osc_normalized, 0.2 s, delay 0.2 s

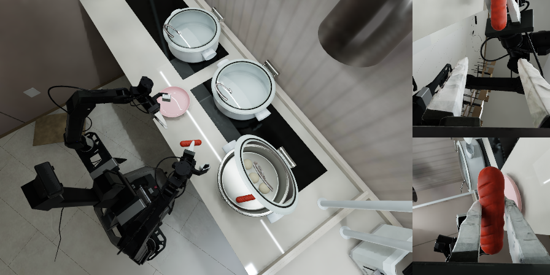R 468 -112 172, 76 57 -31, -31 -9 -95, 27. L 419 30 190, 5 -97 -23, 6 -23 97, 55. Camera 371 -336 1009, 19 24 -95, 79 -61 0

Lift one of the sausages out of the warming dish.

[-0.029, 0.096, -0.013, 0.050, -0.010, -0.010, 0.69, 0.007, -0.021, -0.004, -0.011, 0.057, -0.033, -0.10]
